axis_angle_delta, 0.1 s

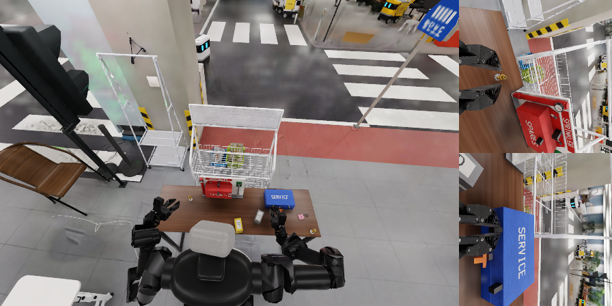R 449 -369 117, 91 2 -41, 2 -100 0, 10. L 405 301 246, 76 -31 -57, -37 -93 0, 25. Camera -45 -56 1357, 62 2 -79, 5 -100 1

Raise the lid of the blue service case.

right position: 1.4 0.0 3.4; rotation: 0.04 1.00 0.00 4.6; gripper: 0.7
left position: 0.0 0.0 0.0; rotation: -0.28 0.86 0.43 0.2; gripper: 2.6
